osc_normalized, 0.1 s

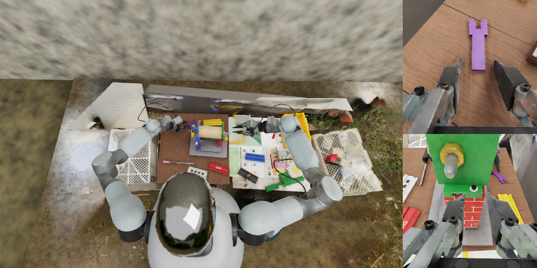R 475 -205 236, 7 86 -50, 100 -7 2, 23. L 593 89 11, 36 -62 -70, -87 -50 0, 34. Camera 63 -34 1337, 33 1 -94, 3 -100 0

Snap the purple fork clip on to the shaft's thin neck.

[0.000, 0.000, 0.000, 0.000, 0.000, 0.000, 0.49, -0.002, -0.004, 0.010, -0.002, -0.006, -0.015, 1.00]
